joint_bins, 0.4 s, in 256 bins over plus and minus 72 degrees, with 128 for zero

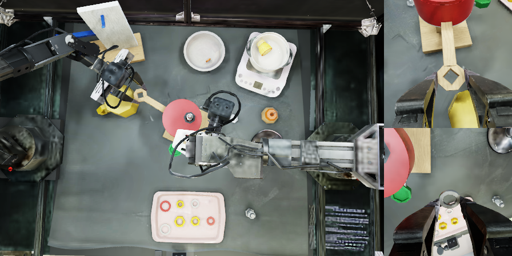R joints -1 14 -7 0 90 107, 2 -68 181, 0 -13 -99, -30 -94 12, 26. L joints 49 4 35 -61 58 116, 157 126 115, -39 -65 -65, -86 51 1, 36. Camera 3 -17 860, 9 -1 -100, 3 -100 1

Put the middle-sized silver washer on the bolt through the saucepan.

115 137 99 128 138 148 0 128 128 128 128 128 128 0
